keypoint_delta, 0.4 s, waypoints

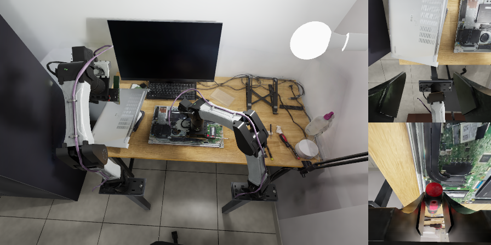R 104 888 450, 2 100 -2, 5 2 100, 29. L -314 638 487, 3 89 45, 100 -1 -5, 87. Camera 945, 1 86 51, 100 -1 0

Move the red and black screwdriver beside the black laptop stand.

R637480585499501534494498477 L500500500
